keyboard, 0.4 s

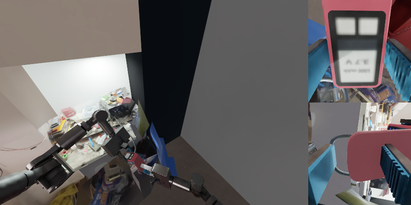R -61 692 281, -89 22 40, -21 -97 9, 45. L -154 628 329, 47 85 -25, -43 -3 -90, 51. Base. Camera 757, 0 58 81, 100 0 0

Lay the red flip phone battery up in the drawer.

R> a39 f8 w21 L> x40
